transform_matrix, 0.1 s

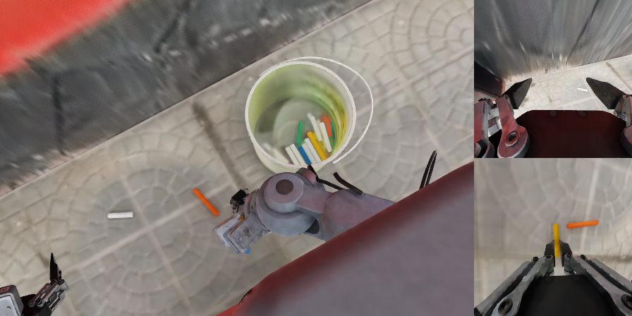R 213 -8 17, 16 20 -97, 96 17 20, 9. L 301 345 233, 80 -19 -57, -24 -97 -2, 101. Camera 115 48 1203, 17 -9 -98, -49 -87 0
right matrix: -0.208 0.965 0.160 0.213 0.964 0.175 0.202 -0.008 0.167 0.196 -0.966 0.017; gripper: 0.009
left matrix: 0.553 -0.242 0.797 0.301 -0.156 -0.970 -0.186 0.345 0.818 -0.021 -0.574 0.233; gripper: 0.101

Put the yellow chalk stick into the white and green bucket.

right matrix: -0.233 0.959 0.162 0.213 0.958 0.199 0.206 -0.006 0.165 0.203 -0.965 0.059; gripper: 0.000
